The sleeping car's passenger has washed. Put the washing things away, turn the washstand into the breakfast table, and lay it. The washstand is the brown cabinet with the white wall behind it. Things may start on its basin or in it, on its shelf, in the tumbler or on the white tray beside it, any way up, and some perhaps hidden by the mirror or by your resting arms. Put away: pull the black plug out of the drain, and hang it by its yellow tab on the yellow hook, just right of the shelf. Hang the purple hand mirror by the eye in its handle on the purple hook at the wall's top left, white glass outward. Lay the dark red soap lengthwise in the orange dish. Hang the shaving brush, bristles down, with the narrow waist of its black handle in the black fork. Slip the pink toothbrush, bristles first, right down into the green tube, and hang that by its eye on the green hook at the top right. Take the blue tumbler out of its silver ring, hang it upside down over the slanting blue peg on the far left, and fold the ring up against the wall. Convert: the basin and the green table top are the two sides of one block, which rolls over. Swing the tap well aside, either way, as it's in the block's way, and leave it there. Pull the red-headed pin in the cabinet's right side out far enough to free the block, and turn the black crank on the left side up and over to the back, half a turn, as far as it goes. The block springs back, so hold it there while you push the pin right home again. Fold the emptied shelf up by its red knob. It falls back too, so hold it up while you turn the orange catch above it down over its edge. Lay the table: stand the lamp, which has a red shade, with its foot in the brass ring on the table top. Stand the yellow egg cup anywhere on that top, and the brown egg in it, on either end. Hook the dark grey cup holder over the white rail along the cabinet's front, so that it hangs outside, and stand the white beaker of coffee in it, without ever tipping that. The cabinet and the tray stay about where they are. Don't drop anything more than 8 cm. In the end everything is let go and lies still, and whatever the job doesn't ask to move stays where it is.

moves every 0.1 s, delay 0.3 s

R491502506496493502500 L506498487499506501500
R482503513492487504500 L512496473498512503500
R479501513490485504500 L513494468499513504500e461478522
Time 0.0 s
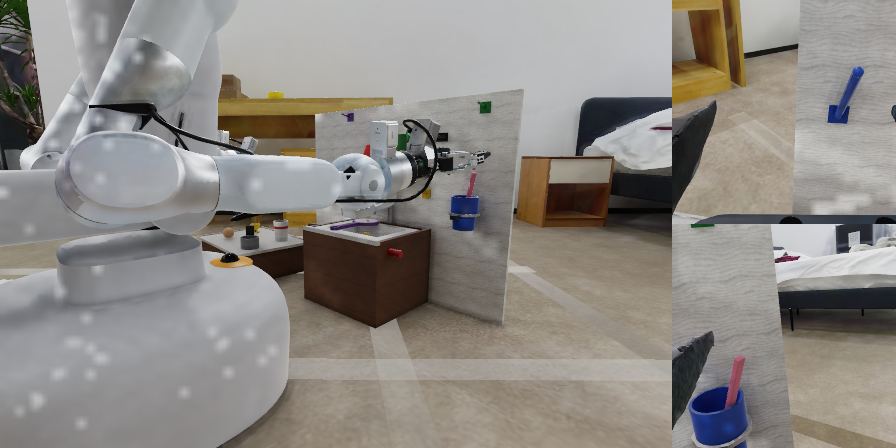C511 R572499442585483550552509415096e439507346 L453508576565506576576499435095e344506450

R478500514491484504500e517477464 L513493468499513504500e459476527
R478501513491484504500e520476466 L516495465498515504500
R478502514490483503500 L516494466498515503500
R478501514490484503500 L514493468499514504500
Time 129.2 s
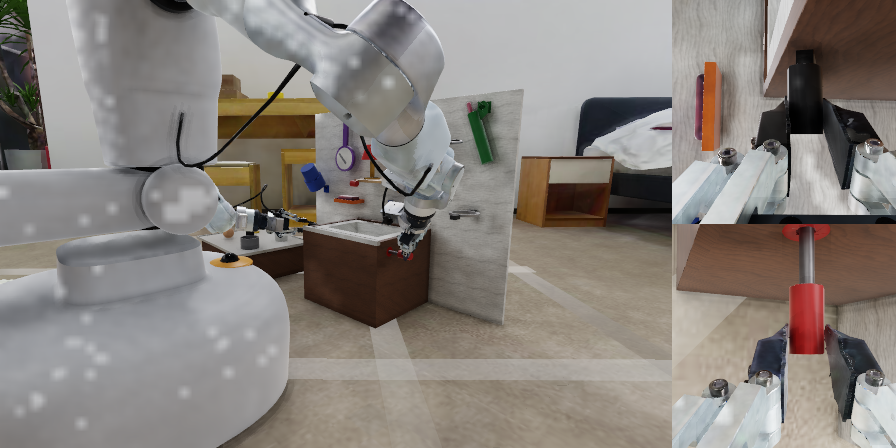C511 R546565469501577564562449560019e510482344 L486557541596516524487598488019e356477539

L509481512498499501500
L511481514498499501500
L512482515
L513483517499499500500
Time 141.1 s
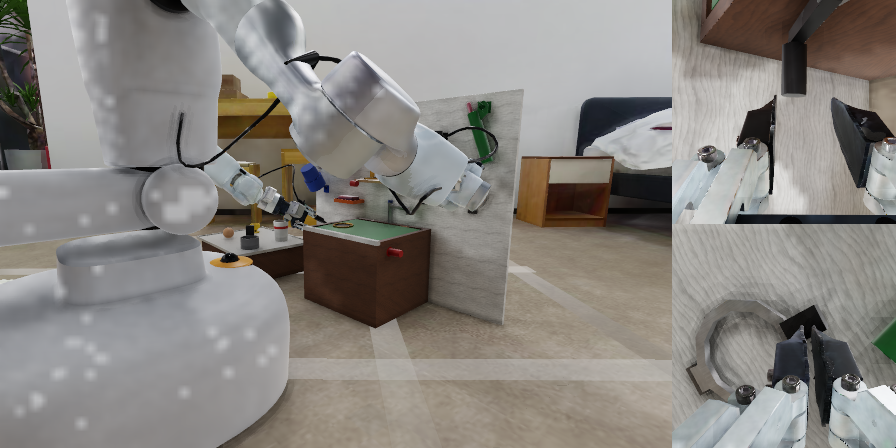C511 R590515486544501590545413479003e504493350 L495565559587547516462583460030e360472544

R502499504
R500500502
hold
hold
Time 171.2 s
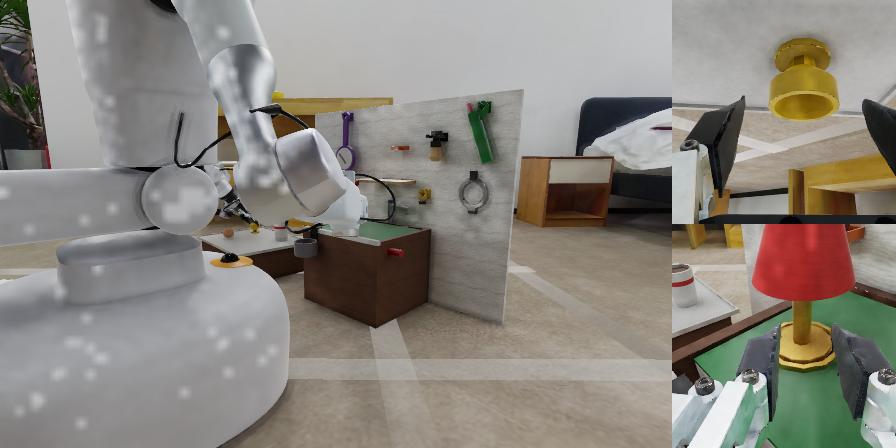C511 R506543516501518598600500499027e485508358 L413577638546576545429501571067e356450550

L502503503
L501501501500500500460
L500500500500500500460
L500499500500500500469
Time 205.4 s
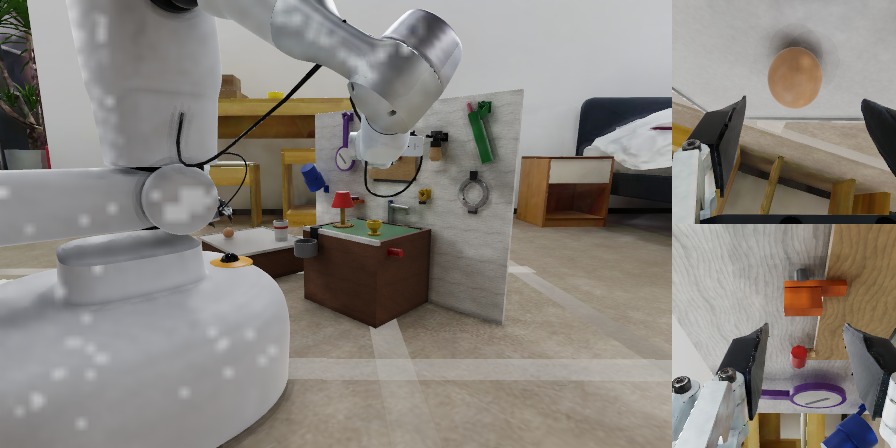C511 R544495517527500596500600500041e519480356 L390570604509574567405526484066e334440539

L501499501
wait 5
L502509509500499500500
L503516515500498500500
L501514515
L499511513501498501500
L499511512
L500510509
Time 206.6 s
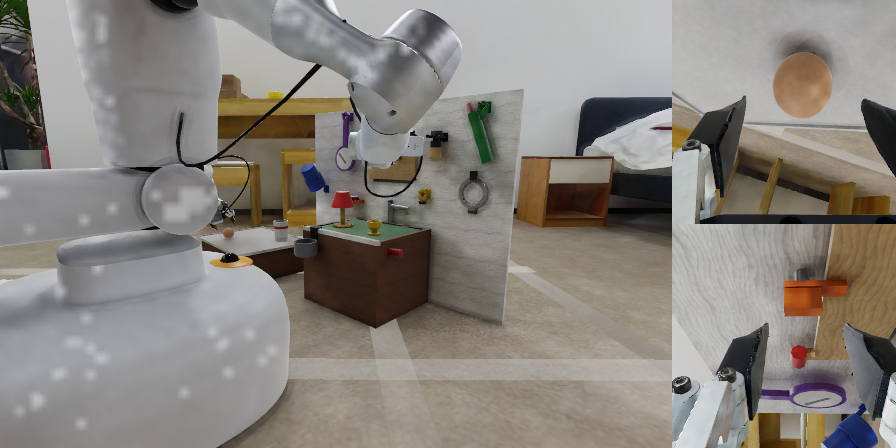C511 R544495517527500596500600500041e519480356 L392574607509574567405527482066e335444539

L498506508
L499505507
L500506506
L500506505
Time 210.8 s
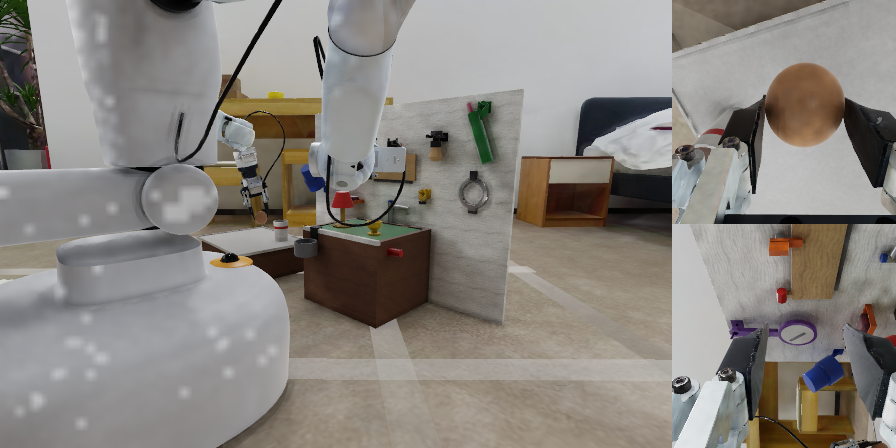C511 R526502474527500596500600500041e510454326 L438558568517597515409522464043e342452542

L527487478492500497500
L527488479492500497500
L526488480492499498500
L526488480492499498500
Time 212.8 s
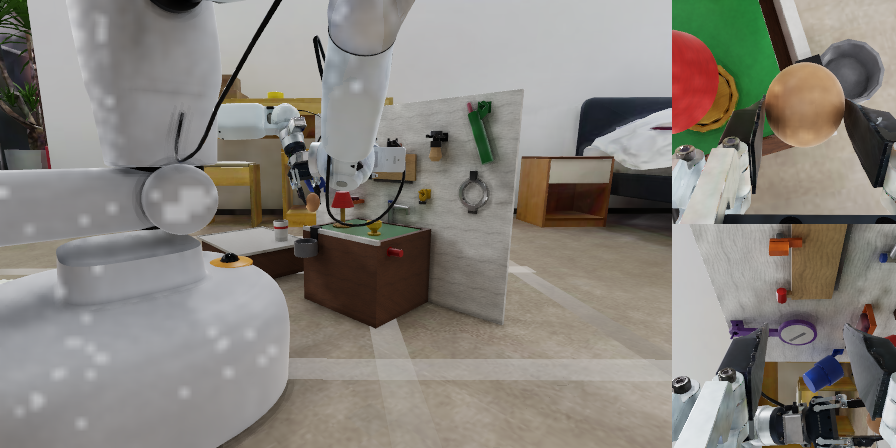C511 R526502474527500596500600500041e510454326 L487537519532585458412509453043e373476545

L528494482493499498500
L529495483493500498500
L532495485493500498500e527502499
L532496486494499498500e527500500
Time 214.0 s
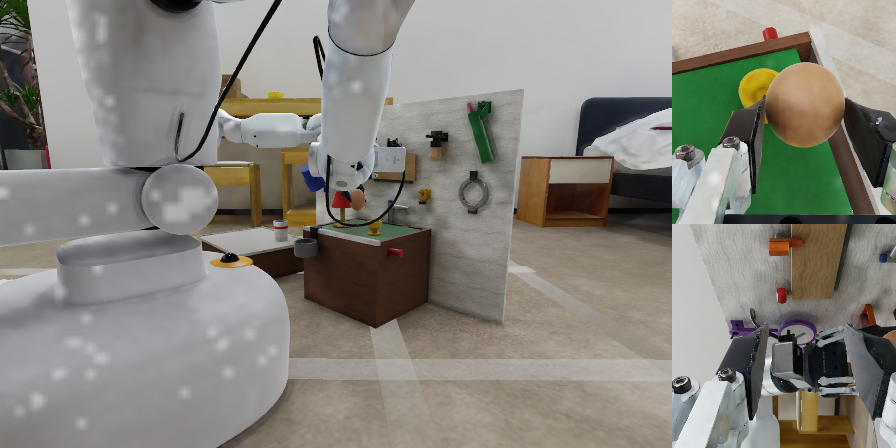C511 R526502474527500596500600500041e510454326 L520533499537569437413501451043e402482542

L510500498
L511499497
L509499498499500499500
L508500500
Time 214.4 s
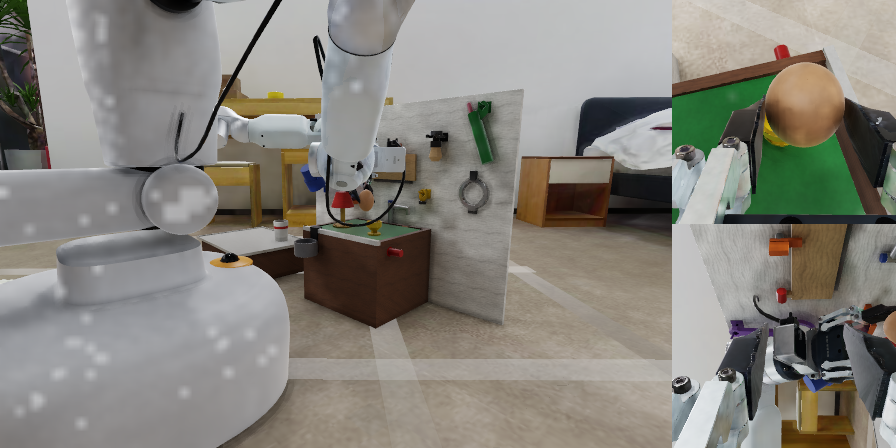C511 R526502474527500596500600500041e510454326 L525533498537567435413500451043e407482541

L507500500499499500500
L508498499e506494502
L508498499499500499500e506493503
L505499501
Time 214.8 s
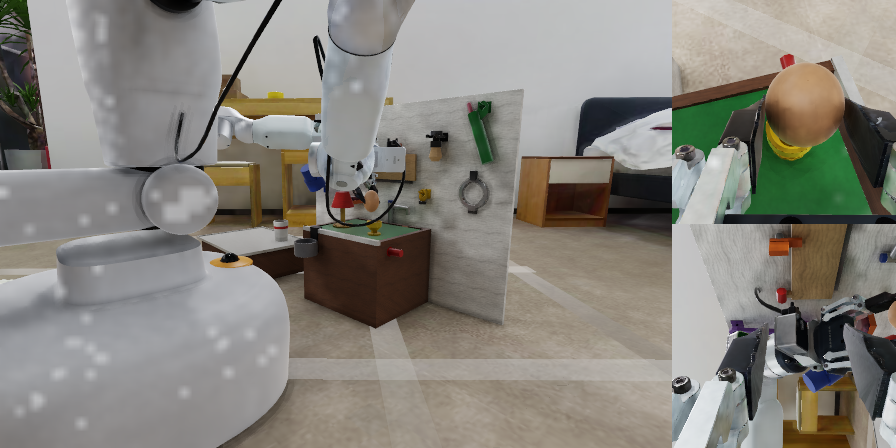C511 R526502474527500596500600500041e510454326 L528534497537566434413500451043e410481540

L502501502
L501499502
L501498501
L501498501
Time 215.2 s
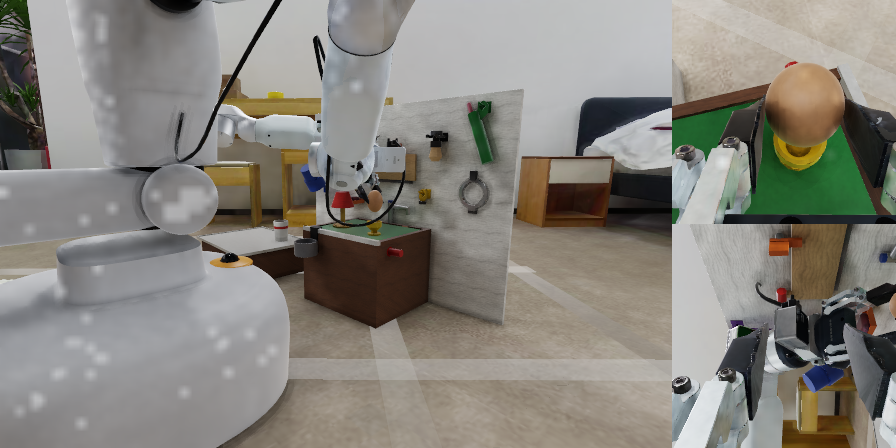C511 R526502474527500596500600500041e510454326 L530534496537565434413500451043e412480541

L501498501
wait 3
L499502500
L497504499
L497507498
L498509498
L499509499
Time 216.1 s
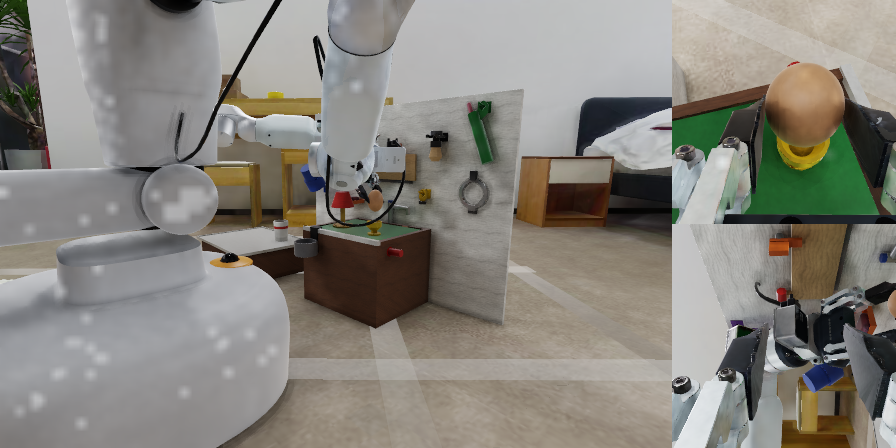C511 R526502474527500596500600500041e510454326 L530533496538565434413501451043e412480541

L499510500
L499510499
L499510499
L499507499
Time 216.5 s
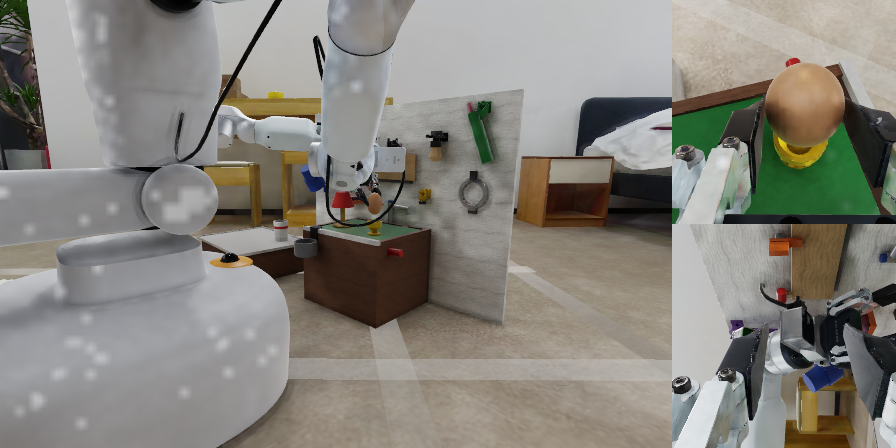C511 R526502474527500596500600500041e510454326 L530536496538565434413501451043e411481540

L499507500
L500509500
L499511500
L499511499e501499501
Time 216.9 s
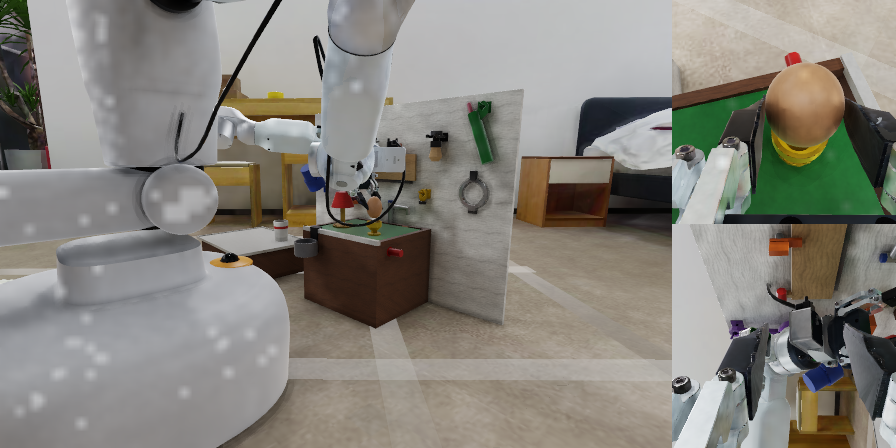C511 R526502474527500596500600500041e510454326 L529538496538565434413501451043e411482540

L499510499e501498501
L499509501
L500505502
L500503501
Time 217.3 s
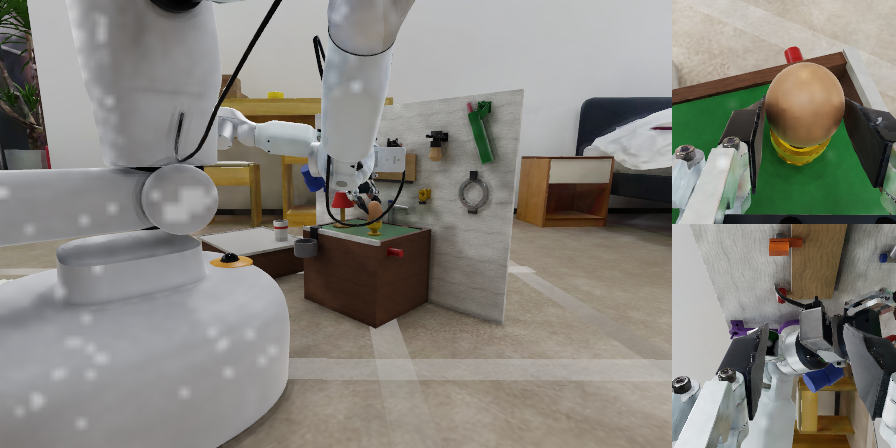C511 R526502474527500596500600500041e510454326 L529542495538565434413501451043e412482540

hold
hold
hold
hold
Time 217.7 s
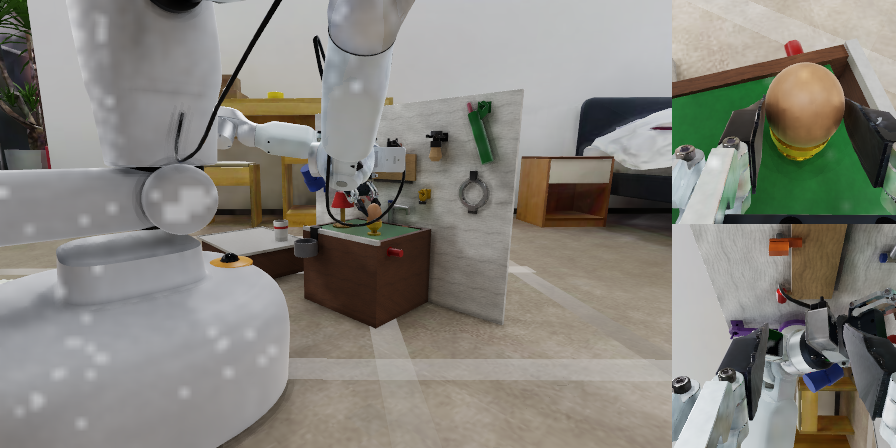C511 R526502474527500596500600500041e510454326 L529543496538565434413501451043e412482540

L500501500500500500514
L500501500500500500514
L500501500500500500511
hold
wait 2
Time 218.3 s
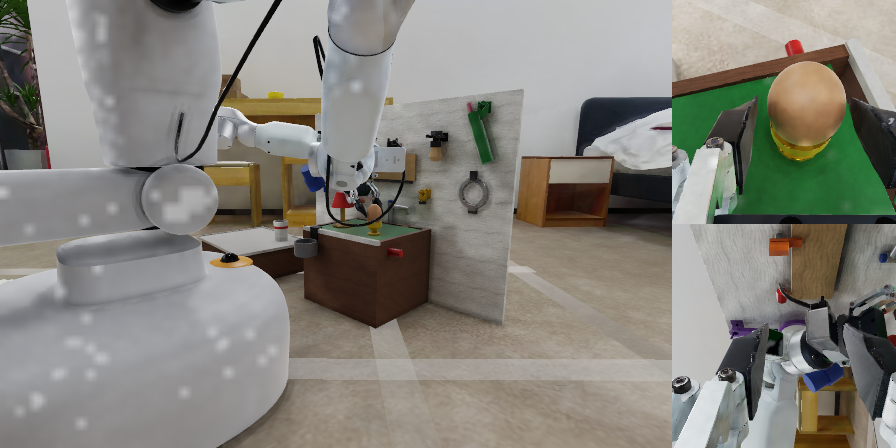C511 R526502474527500596500600500041e510454326 L529543496538565434413501451055e412482540

hold
L494490510
L488480521
L485473528500498500500
L485473527500497499500
L480478522500494499500
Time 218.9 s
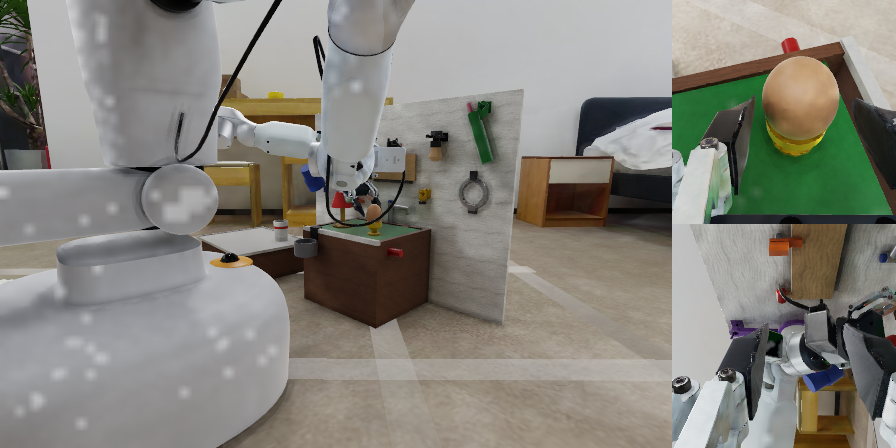C511 R526502474527500596500600500041e510454326 L527540500537565434413500451056e409481541

L477482520500491498500
L473485517500491498500
L471486516500490498500
L472484516500490498500
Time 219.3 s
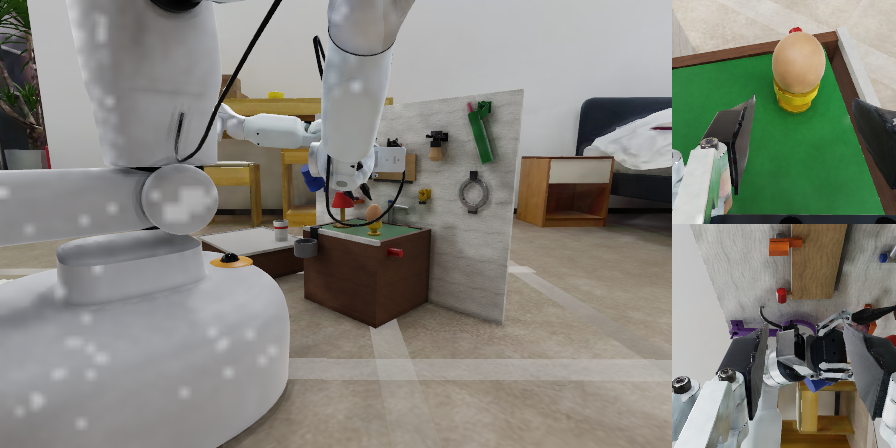C511 R526502474527500596500600500041e510454326 L519532510544564438418501443056e397477546

L471485515501490498500
L473486516501489498506
L472487515500490498506
L472489517500490498505
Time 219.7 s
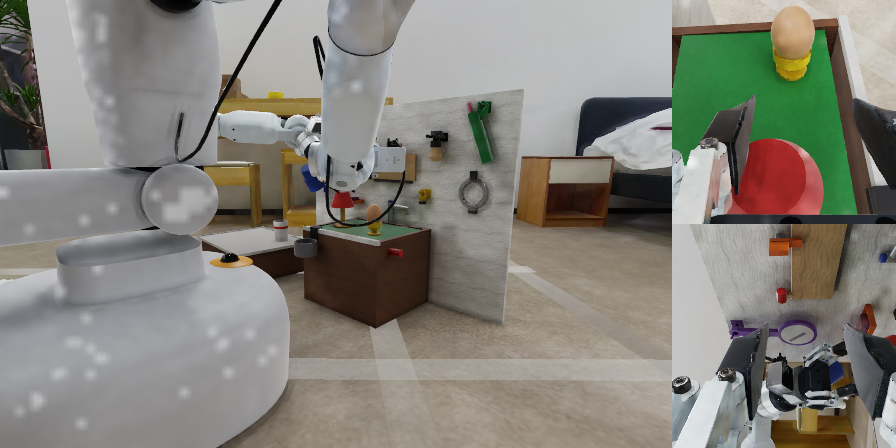C511 R526502474527500596500600500041e510454326 L509528517554564445427503432056e380475547

L472491519500490498500
L472495520500491499500
L473497521500491499500
L474499522500491500500
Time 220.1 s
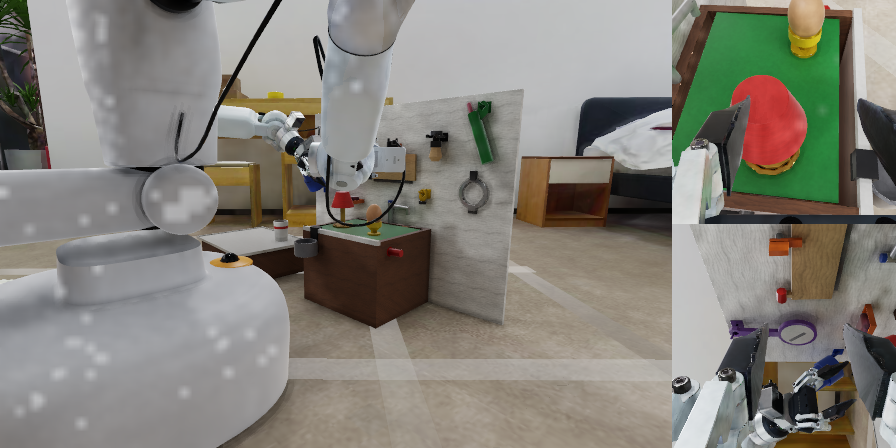C511 R526502474527500596500600500041e510454326 L497523527565562456440505420061e360467546

L474502523500492500500e473482492
L476504524500493500505e478485493
L477507525500493500505
L479510527500493500505
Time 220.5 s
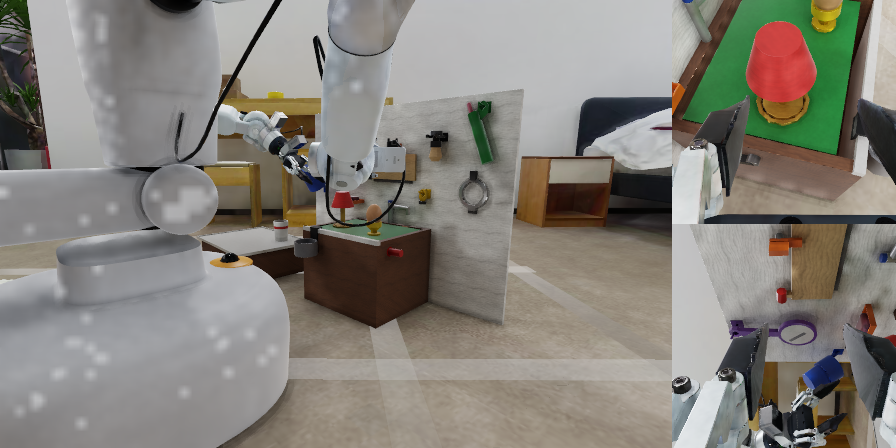C511 R526502474527500596500600500041e510454326 L488523535570561463450505414062e348460544

L479513527500494501500
L480515527500494501500
L481516528500494501500
L480517528499495502500
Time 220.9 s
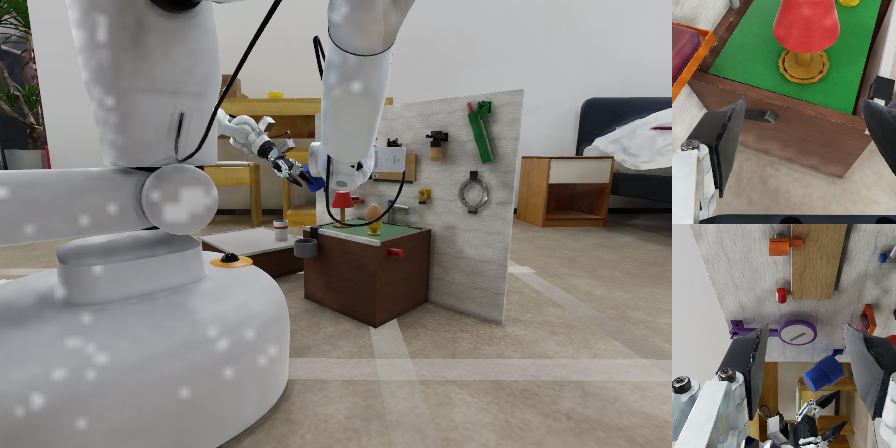C511 R526502474527500596500600500041e510454326 L479526545573561470458505409066e341454541

L481517528499495502500
L481517528499495501500
L480518527499495501500
L480518528500495502505
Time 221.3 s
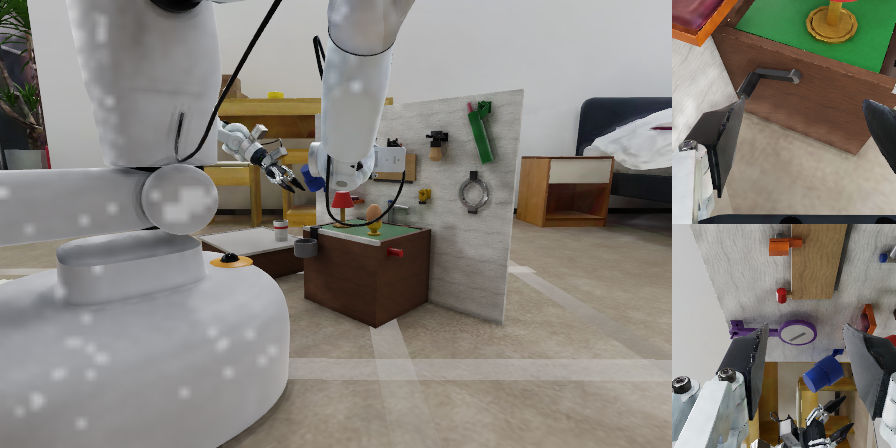C511 R526502473527500596500600500041e510454326 L472532556575562475465504406067e339451540

L481517528500495502505
L481517527499495501505
L481518527499495501500
L481518527499495501500
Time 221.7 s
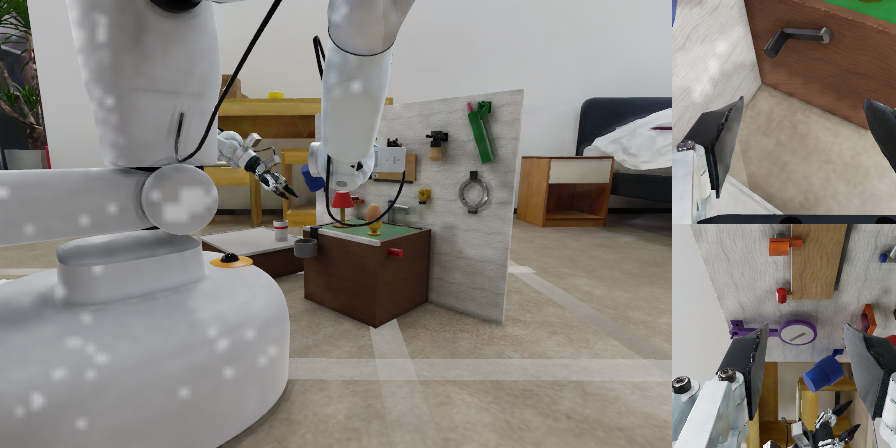C511 R526502473527500596500600500041e510454326 L463540568575563480472504404071e339452540

L481517527499494501500
L481518527499494501500
L481517527499495501500e502515496
L481517527499495501500e503517496
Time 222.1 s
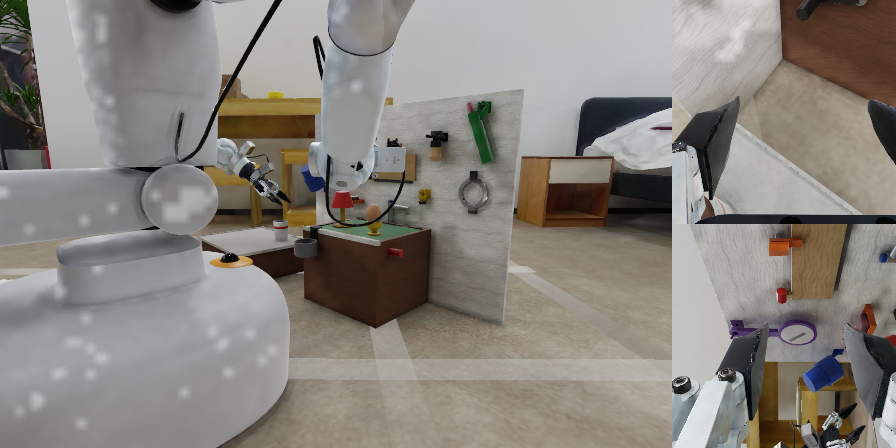C511 R526502473527500596500600500041e510454326 L457546577576563484478502402073e339454540

L482516529500495501500
L483514527500495501506
L486511524500496500506
L490508519500497500500
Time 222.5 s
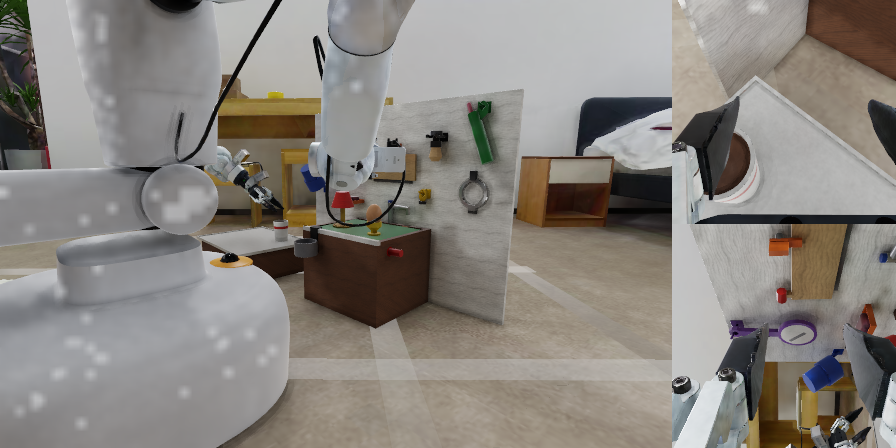C511 R526502474527500596500600500041e510454326 L448554589576564489485501401073e340459539

L494504512
L496503509500498500500
L496504509
L496504508500498500500
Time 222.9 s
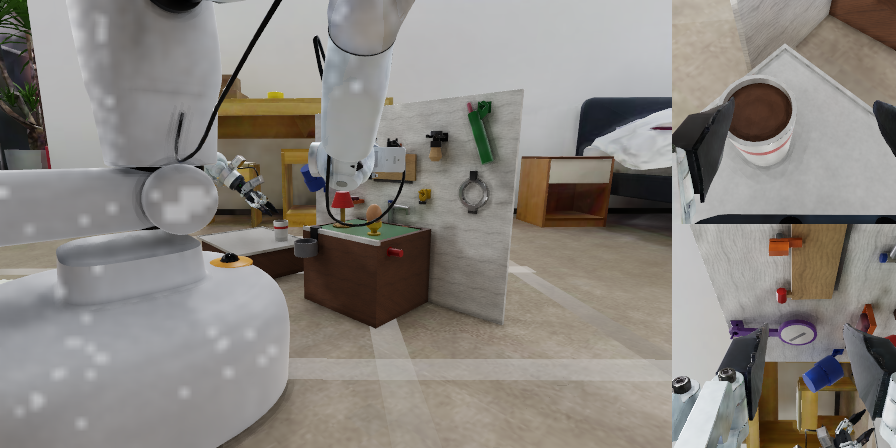C511 R526502474527500596500600500041e510454326 L444558595576565492489500401078e342463539

L496503508
L496502506
L497502506
L497502507500499500500
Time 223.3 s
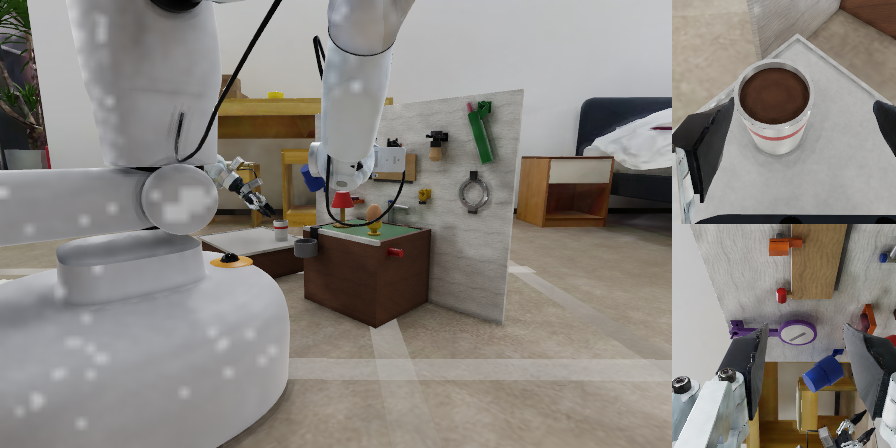C511 R526502474527500596500600500041e510454326 L442560599576565494492500400078e343465539

L497502507
L499501504
hold
hold
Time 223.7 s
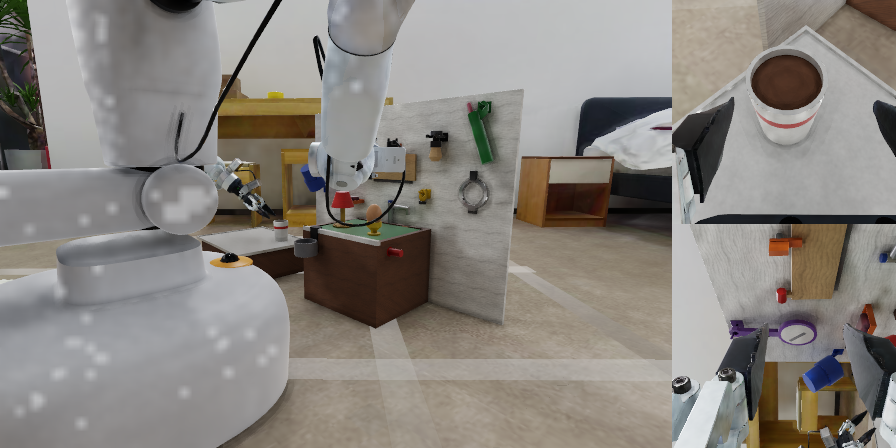C511 R526502474527500596500600500041e510454326 L440561601576565495493500400078e344466539

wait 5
L506508501
L511515503
L511514502
L509510503
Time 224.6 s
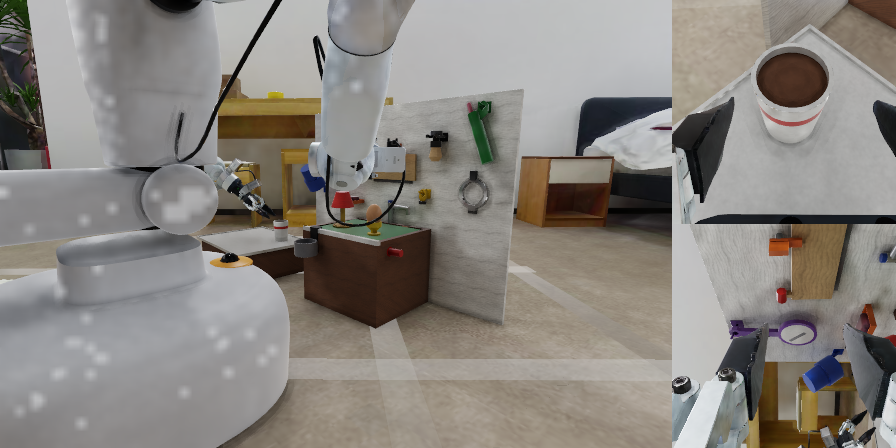C511 R526502474527500596500600500041e510454326 L441562602576565495493501400078e345467539

L508508502
L508507500
L505505501
L505504501
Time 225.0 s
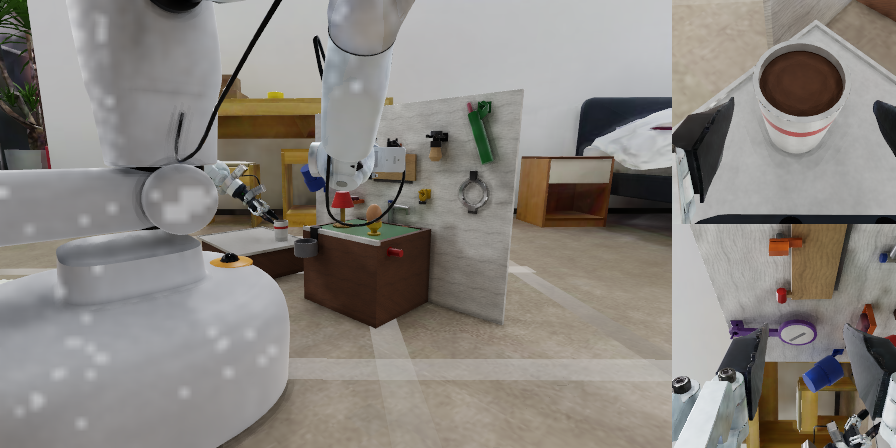C511 R526502474527500596500600500041e510454326 L445567602576565495493500400078e350472539

L505504501
L506505500
L505505500
L505504500
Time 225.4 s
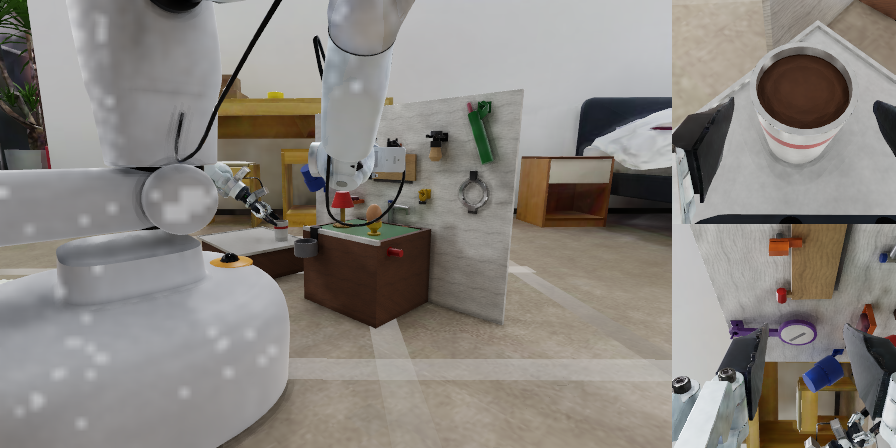C511 R526502474527500596500600500041e510454326 L447569602576565495493500400078e352474539

L503502501500499500461
L501500501500499500461
L500500500500499500471
L500500500500500500484
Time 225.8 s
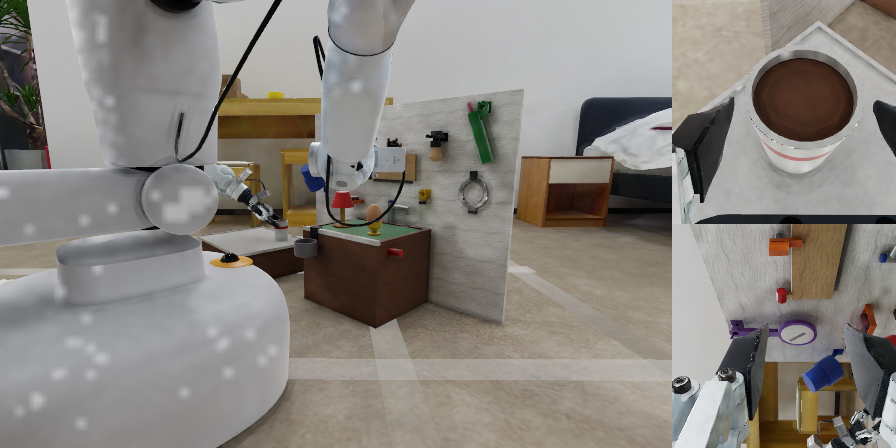C511 R526502474527500596500600500041e510454326 L449570602576565495493500400074e354476539

L500500500500500500484
L500500500500500500484
hold
hold
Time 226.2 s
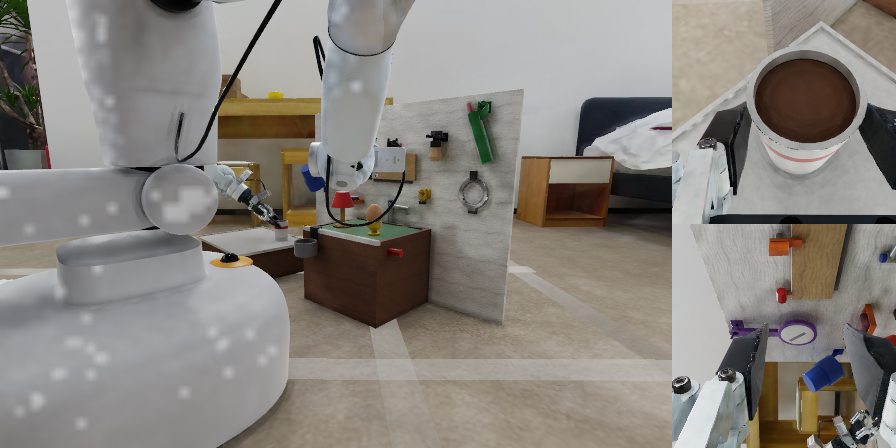C511 R526502473527500596500600500041e510454326 L450571602576565495493500400057e353475539

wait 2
L500488499
L500475497
L504474486
L508483472
L510491461
L510489462
L509488464500500499490
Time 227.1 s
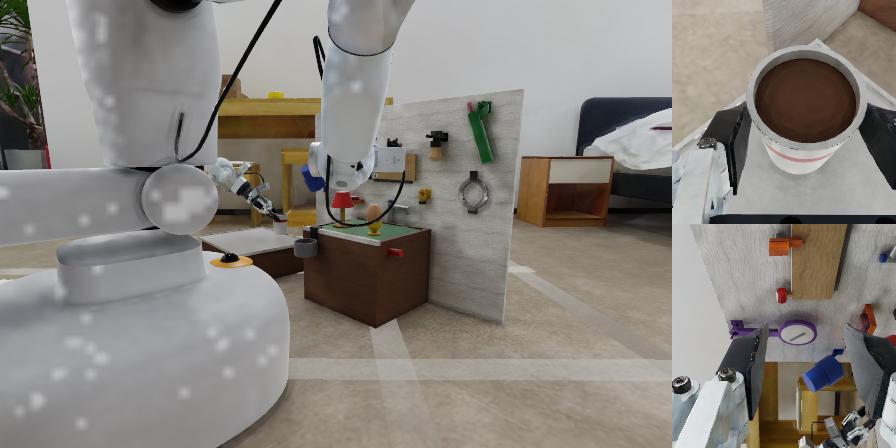C511 R526502473527500596500600500041e510454326 L449564600576565497495501400057e347469539

L509489463
L509490461
L509488463
L508489464
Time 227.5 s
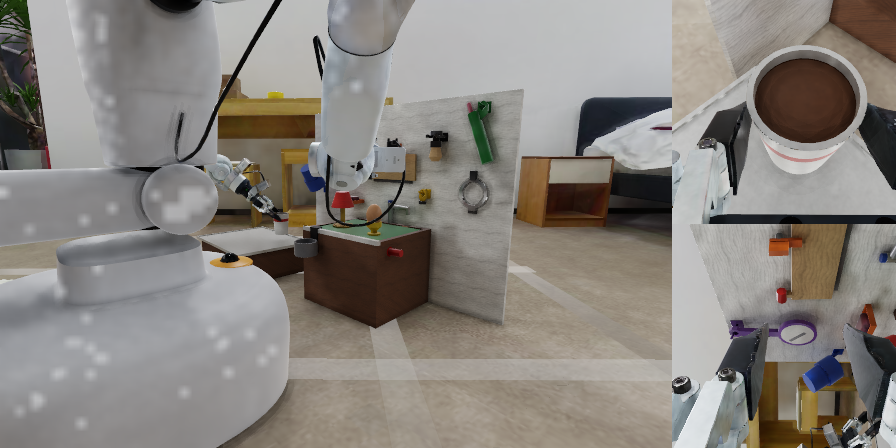C511 R526502473527500596500600500041e510454326 L452561586576565497496501400057e340462537

L508489464
L509490463
L508490462499500500490e493488498
L508490462
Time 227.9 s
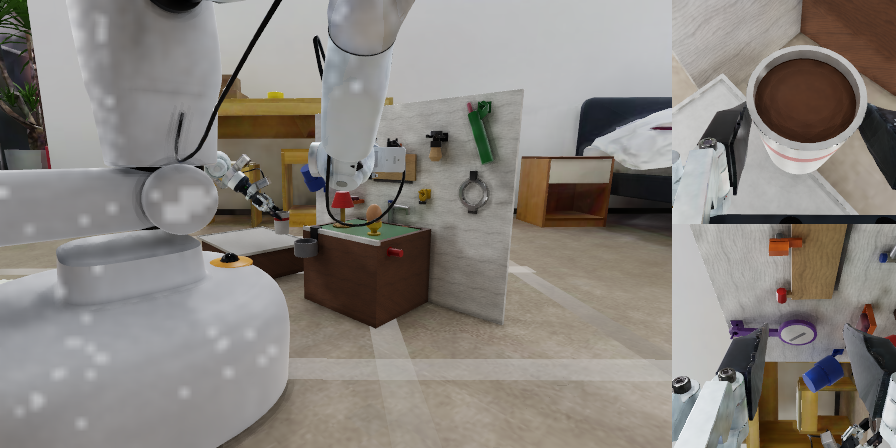C511 R526502473527500596500600500041e510454326 L456556571576565497495501400057e335454537

L509488463
L509488465
L508490464
L508490463
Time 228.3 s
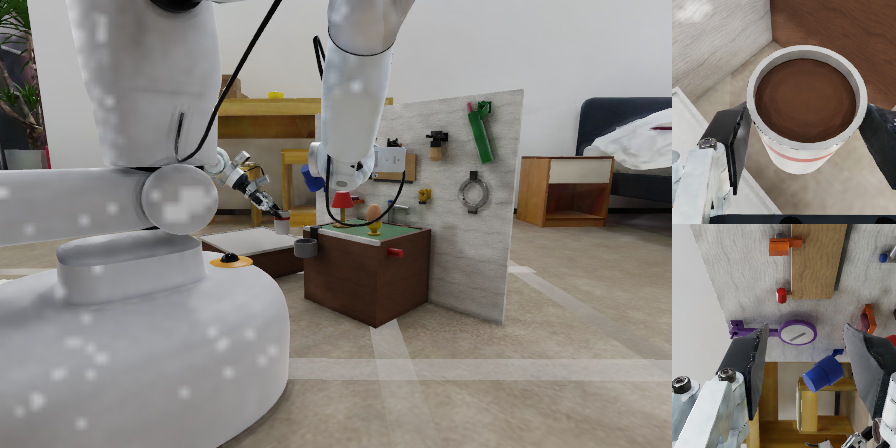C511 R526502473527500596500600500041e510454326 L458554559576565498496500400057e333449537

L508490462
L509490463499500499490
L509491463
L510491463
